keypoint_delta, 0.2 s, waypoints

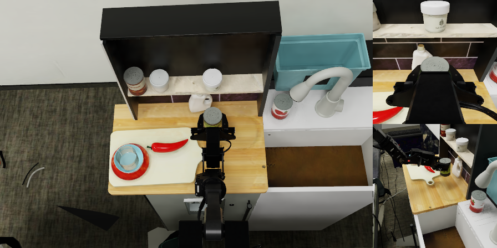R 5 850 365, 1 32 95, 100 0 -2, 43. Camera 937, -6 92 39, 100 7 0

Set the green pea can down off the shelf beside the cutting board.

R499518499543505497458505499
